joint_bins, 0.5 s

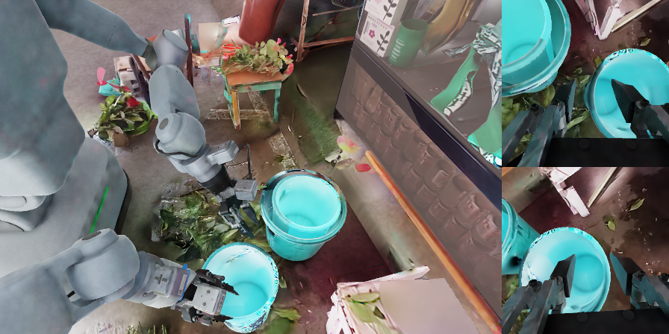R joints -38 14 -30 123 110 -1 49, 431 -297 291, 60 0 -80, -27 -94 -20, 45. L joints 15 -70 48 -100 -104 21 -64, 482 -115 286, 50 -31 -81, -28 -94 19, 45. Camera 465 -470 948, 2 64 -77, 100 -3 0

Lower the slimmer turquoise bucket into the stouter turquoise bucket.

124 123 126 127 128 131 123 114 129 124 130 131 129 128 128 114
